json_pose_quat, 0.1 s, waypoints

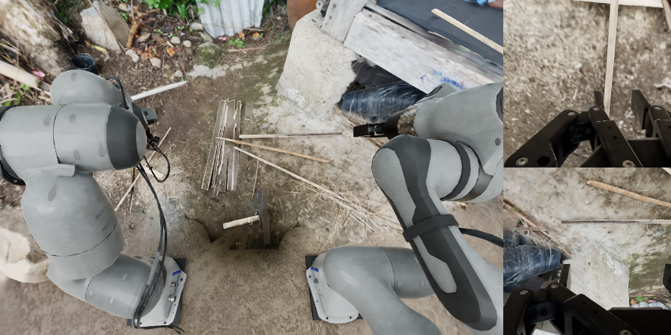R 349 -357 394, 49 0 -87, -1 100 -1, 88. L 531 421 40, 1 0 -100, 32 95 0, 33. Camera -6 -5 903, 44 -2 -90, -2 -100 2
{"right": {"position": [0.349, -0.357, 0.394], "rotation": [0.255, -0.007, 0.967, -0.001], "gripper": 0.088}, "left": {"position": [0.531, 0.421, 0.040], "rotation": [0.003, 0.163, 0.987, 0.001], "gripper": 0.033}}

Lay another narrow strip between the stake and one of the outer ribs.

{"left": {"position": [0.530, 0.419, 0.034], "rotation": [0.001, 0.160, 0.987, 0.001], "gripper": 0.032}}
